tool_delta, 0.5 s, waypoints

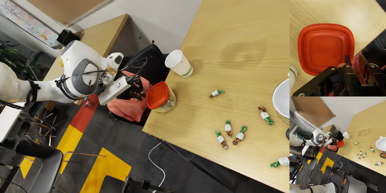R -449 479 493, 0 100 0, -99 0 -15, 19. Camera 604, -53 60 60, 74 67 0

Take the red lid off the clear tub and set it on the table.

R501503533500500500501
